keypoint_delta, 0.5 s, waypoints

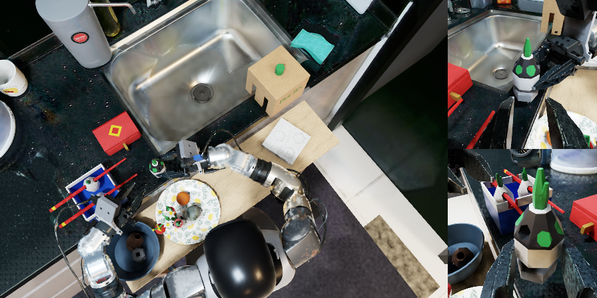R -172 981 262, -99 8 -15, -15 1 99, 38. L -219 939 192, 51 21 84, 86 -1 -52, 29. Camera 1070, 0 95 30, 100 0 0

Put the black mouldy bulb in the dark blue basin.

R500500500494501537506500462 L500489533512486491524486492
